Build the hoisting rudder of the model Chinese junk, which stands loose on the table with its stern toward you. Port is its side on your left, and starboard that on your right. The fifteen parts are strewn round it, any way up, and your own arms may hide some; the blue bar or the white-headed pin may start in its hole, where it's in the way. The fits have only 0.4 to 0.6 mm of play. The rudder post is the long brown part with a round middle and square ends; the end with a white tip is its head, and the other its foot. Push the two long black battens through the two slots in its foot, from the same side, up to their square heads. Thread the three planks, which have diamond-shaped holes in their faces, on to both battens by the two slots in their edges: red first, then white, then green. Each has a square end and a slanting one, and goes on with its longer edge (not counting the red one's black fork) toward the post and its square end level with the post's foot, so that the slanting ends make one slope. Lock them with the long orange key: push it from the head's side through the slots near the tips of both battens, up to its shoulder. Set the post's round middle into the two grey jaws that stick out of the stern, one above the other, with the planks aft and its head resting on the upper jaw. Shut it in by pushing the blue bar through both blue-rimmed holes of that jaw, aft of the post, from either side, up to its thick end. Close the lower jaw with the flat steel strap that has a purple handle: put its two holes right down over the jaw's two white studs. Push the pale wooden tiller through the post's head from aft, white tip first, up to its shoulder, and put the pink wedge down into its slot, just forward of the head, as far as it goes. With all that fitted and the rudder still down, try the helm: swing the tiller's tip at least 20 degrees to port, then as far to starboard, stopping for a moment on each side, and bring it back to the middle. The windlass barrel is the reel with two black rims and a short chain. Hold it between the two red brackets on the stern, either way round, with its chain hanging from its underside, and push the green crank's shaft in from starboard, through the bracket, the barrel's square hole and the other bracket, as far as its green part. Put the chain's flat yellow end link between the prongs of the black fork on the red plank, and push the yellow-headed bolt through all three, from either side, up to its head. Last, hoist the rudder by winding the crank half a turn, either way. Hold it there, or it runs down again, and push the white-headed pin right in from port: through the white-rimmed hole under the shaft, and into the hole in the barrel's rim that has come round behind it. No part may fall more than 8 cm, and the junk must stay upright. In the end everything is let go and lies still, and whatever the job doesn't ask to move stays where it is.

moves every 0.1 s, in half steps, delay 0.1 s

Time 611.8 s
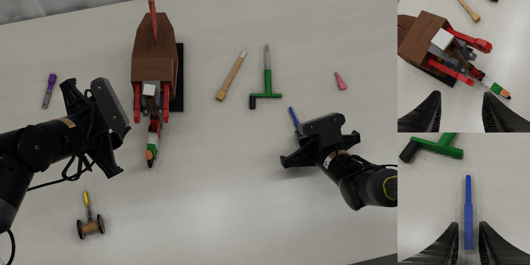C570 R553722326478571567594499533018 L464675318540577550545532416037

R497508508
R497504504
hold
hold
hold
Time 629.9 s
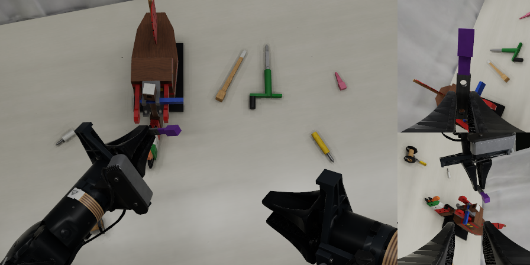C570 R520634271425550543480420557025 L482656303559524577541574446012

R496508499 L615446408527574479490
R498506500 L606456415518568484490
R498506500 L595466426512558487490
L576470444507544491490
L558472457503532492490
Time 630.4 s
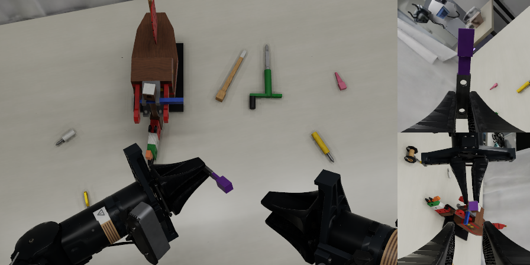C570 R520635271425550543479420557025 L502648287588507546523579444012

L535480476501518494490
L520488488499510496490
L511494495
L508494497
L508494499
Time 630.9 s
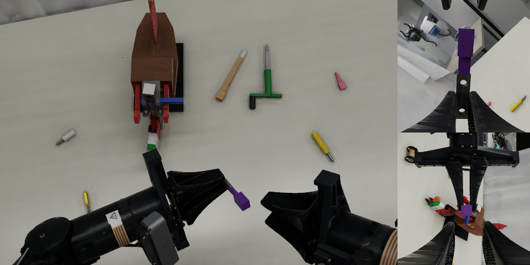C570 R520635271425550543479420557025 L506646284591506540520580443012

L506494499
L506494499
L504496499
hold
hold
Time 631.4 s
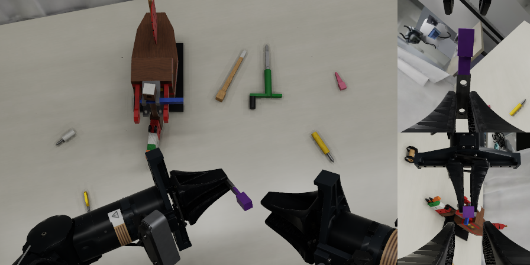C570 R520635271425550543479420557025 L507646284592505539520579442012

hold
R492504503
R483510508
R487508506
R485510508
R483514510
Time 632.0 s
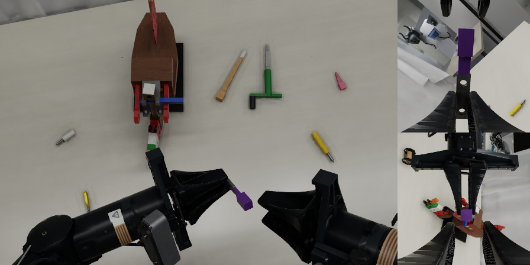C570 R519635271424548543481420556025 L507646284592505539520579442012

R482516512
R482516512
R483514510
R483514510
R485512510
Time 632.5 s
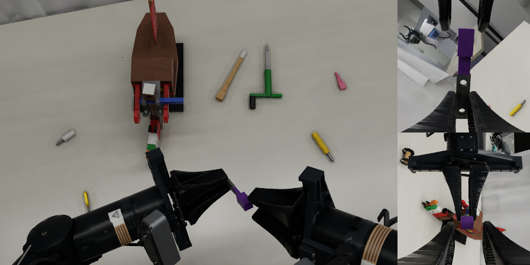C570 R515637273424549543480420556025 L507646284592505539520579442012

R489510507
R493508505
R496508503
R497508504
R497508504
R497506504
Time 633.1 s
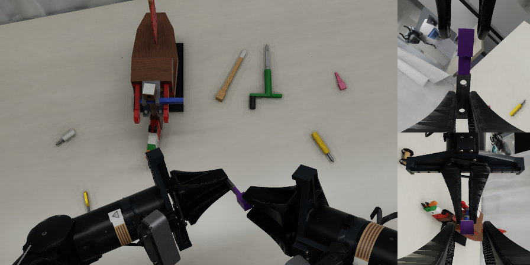C570 R515638274424549543480420556025 L507646284592505539520579442012

R497504504
hold
hold
hold
hold
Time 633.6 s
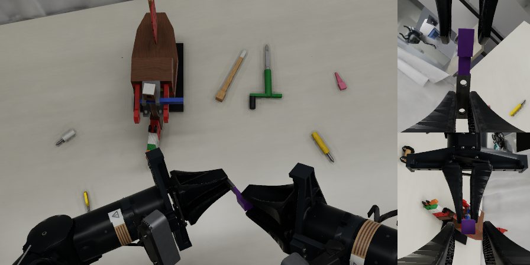C570 R514638274425550543479420556025 L507646284592505539520579442012

R500500500498502502476
R500500500500502500476
R500498500500502502490
R500498500500502502491
R500500500500500500491
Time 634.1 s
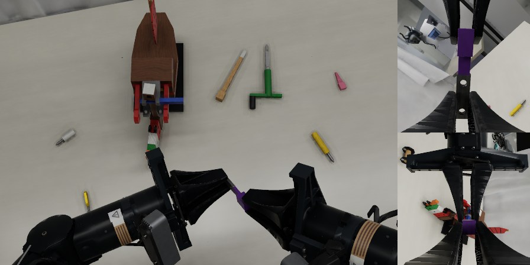C570 R514638274425550543480420557011 L507646284592505539520579442012

hold
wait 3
L500500500500500500514
L500500500500500500508
L500500500500500500505
hold
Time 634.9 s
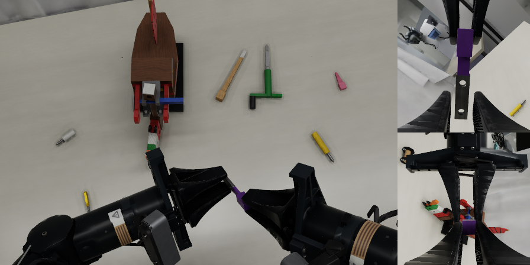C570 R514638274425550543480420557011 L507646284592505539520579442019

hold
hold
hold
L490500497
L481500491
L466500483
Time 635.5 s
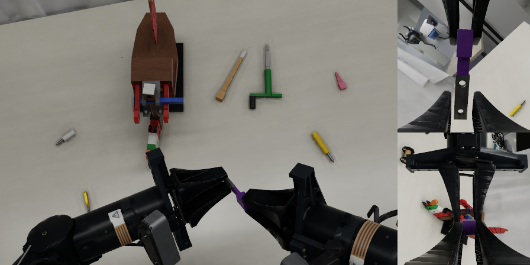C570 R514638274425550543480420557011 L506645283592505539520579442019

L453502478
R498502512487510504491 L438504512494484501500
R497506524475518509491 L427504547488468502500
R497522538452534512491 L428508585479452503508
R498534544437542516491 L433514608473440505508
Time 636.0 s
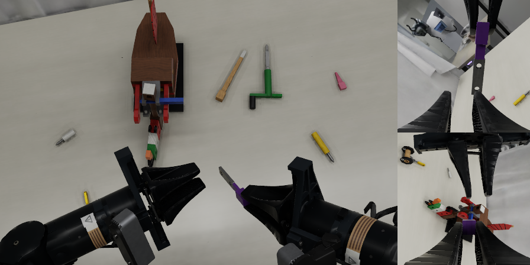C570 R514640277427553544487426566011 L495645288587507550528576441023

R500542546429548517491 L434520620467434504509
R502544545427550519491 L431526624462430501506
R501542540427550521491 L433542608454430500508
R501540538426552522491 L435556592449430501506
R501538536426552522491 L439570567443434503505
